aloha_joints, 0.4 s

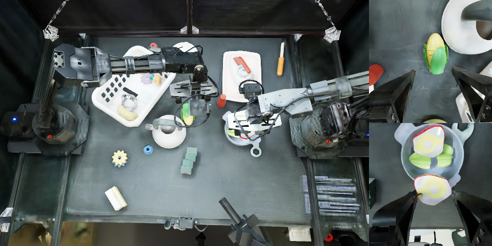R joints 5 -10 34 0 66 93, -35 -191 119, 0 -1 -100, 6 -100 1, 52. L joints 14 34 -19 -11 81 96, 80 -9 74, -21 6 -98, -14 99 9, 58. Camera -279 -2 925, 32 2 -95, 2 -100 -1
[0.243, 0.599, -0.331, -0.188, 1.414, 1.678, 0.95, 0.091, -0.181, 0.590, 0.001, 1.156, 1.621, 0.85]

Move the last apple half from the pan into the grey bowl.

[0.244, 0.596, -0.338, -0.186, 1.420, 1.676, 0.97, 0.107, -0.177, 0.597, 0.006, 1.155, 1.623, 0.19]
